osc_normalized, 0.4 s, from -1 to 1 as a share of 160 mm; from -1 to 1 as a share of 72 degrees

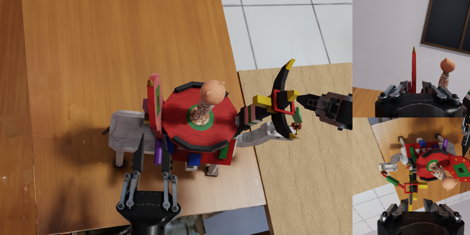R 491 -59 387, 53 20 -83, 9 95 29, 32. L 472 152 278, 100 -10 1, -10 -98 19, 31. Camera 294 213 872, 34 -16 -93, -6 -99 14

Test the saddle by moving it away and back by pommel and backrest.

[-0.042, -0.015, 0.082, 0.000, 0.001, 0.001, 0.39, -0.096, 0.009, 0.000, 0.000, 0.000, 0.000, 0.39]
